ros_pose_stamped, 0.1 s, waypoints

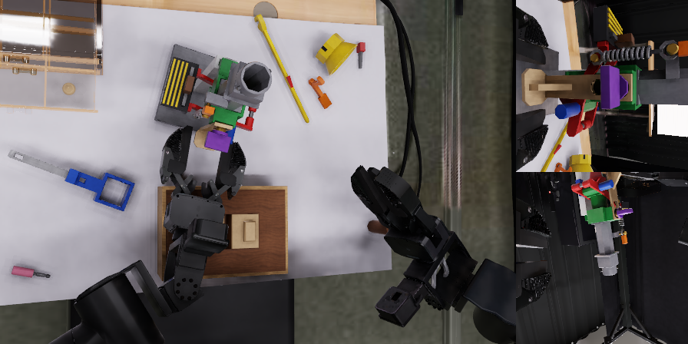R 311 -163 264, 68 71 19, -7 -20 98, 16. L 379 45 123, 94 -22 -25, -23 -97 0, 54. Camera 292 202 876, 4 -30 -95, -1 -95 30
right_pose: {position: {x: 0.3106, y: -0.1627, z: 0.2642}, orientation: {x: 0.264, y: 0.578, z: 0.728, w: 0.257}}
right_gripper: {position: 0.0156}
left_pose: {position: {x: 0.3795, y: 0.0448, z: 0.1228}, orientation: {x: 0.785, y: -0.091, z: 0.609, w: 0.071}}
left_gripper: {position: 0.0539}

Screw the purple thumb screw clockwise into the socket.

right_pose: {position: {x: 0.3108, y: -0.1629, z: 0.2642}, orientation: {x: 0.265, y: 0.581, z: 0.726, w: 0.254}}
left_pose: {position: {x: 0.3788, y: 0.0451, z: 0.1201}, orientation: {x: 0.787, y: -0.092, z: 0.607, w: 0.067}}
left_gripper: {position: 0.0545}
